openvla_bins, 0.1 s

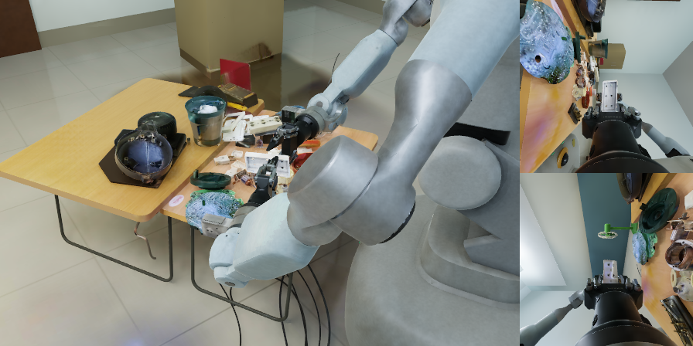R 21 -29 1095, -52 48 -70, 1 83 56, 61. L 35 -12 1074, 26 -55 80, -1 -83 -56, 46. Camera 743, 0 -82 -57

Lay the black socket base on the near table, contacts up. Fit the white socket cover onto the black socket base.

127 129 127 128 128 128 153 128 128 128 128 128 128 79
